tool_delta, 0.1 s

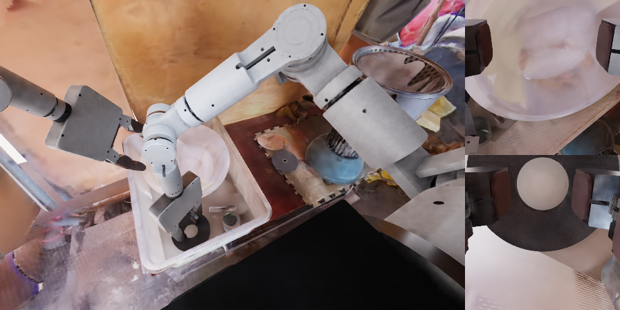R -163 742 299, -3 100 6, 61 -3 79, 61. L -303 513 475, 22 88 41, 23 -46 86, 101. Base. Head -29 48. Camera 896, 0 75 67, 100 0 0

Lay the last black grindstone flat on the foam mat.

R501503502499500500499 L500500500 B500500500 E501500
